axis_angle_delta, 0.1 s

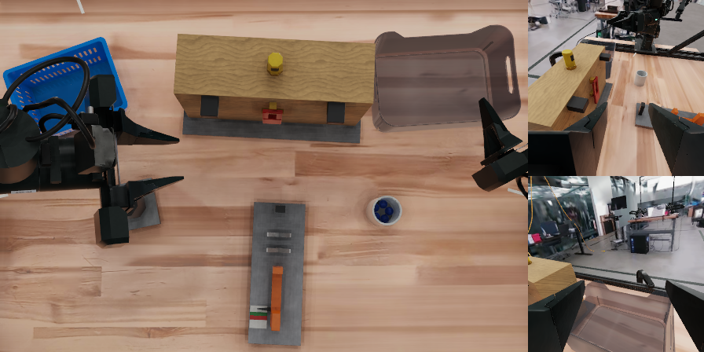R 175 -304 172, 88 47 -9, 46 -88 -13, 80. L 91 111 196, 9 -91 -40, -99 -13 6, 40. Camera 2 1 858, 11 0 -99, 0 -100 0

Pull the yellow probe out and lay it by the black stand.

left position: 2.5 -2.7 0.1; rotation: 0.93 -0.27 0.25 2.3; gripper: 4.0
